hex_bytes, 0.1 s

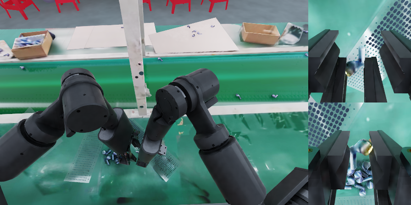R -42 533 157, -20 98 4, -23 0 -97, 17. L -72 535 169, 19 98 -5, 24 1 97, 37. Base. Camera 613, -1 81 58, 100 1 0

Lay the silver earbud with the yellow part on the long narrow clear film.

800800800800800800D42800800800800800800873800800800
